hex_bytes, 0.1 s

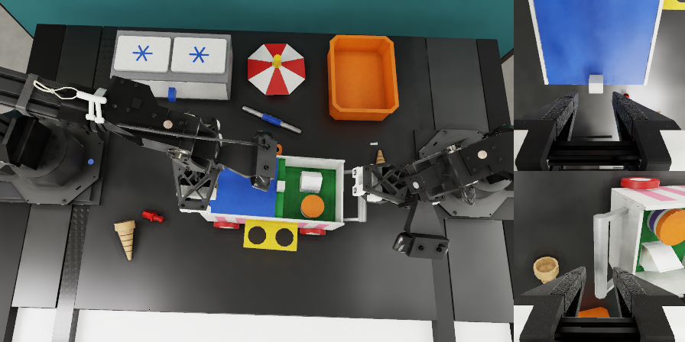R 221 649 130, -25 97 2, -97 -25 6, 29. L -85 620 155, 1 100 0, -7 0 -100, 34. Camera 791, 1 97 26, 100 -1 0

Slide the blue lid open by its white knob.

80680682D80080080087B7FD7FF82E8008008006F1
